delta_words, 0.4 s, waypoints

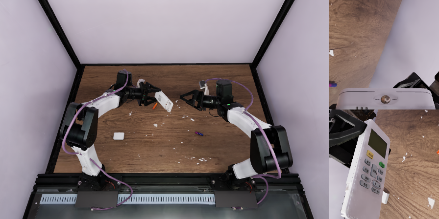R 94 750 514, -89 31 33, 40 87 27, 80. L -44 778 563, 92 36 18, 28 -90 35, 53. Camera 946, -1 85 52, 100 1 0

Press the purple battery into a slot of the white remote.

R right 46 down 70 near 48 tipaway 5 ccw 12 tipright 44 close 50 L left 11 down 72 near 35 tipnear 23 ccw 8 tipleft 27 close 41
